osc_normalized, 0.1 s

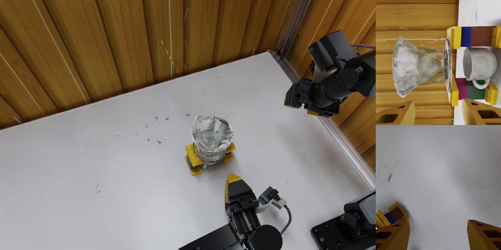R 300 -285 193, 34 3 -94, -54 -81 -22, 49. L 205 -52 102, 100 -9 -1, -1 -2 -100, 37. Camera 5 145 803, 49 -19 -85, -36 -93 0

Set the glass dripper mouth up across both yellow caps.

[0.000, 0.000, 0.000, 0.000, 0.000, 0.000, -0.06, 0.000, 0.000, 0.000, 0.005, 0.001, 0.001, 0.18]
